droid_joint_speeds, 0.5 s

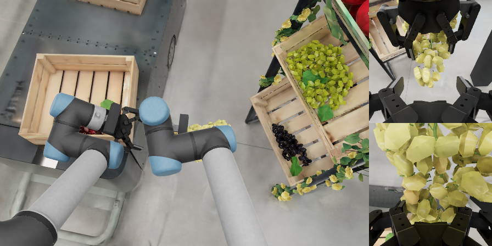R joints -156 -77 101 -116 -94 109, 467 82 789, 5 -4 -100, -100 -9 -5, 67. L joints -183 -80 124 -141 -144 86, 469 159 795, 3 -81 -58, -100 1 -7, 85. Camera 168 -42 1788, 35 7 -93, 20 -98 0

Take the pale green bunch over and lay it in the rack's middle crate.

[0.00, 0.00, 0.00, 0.00, 0.00, 0.00, 0.69, 0.00, -0.01, 0.00, 0.01, 0.00, 0.00, 0.00]
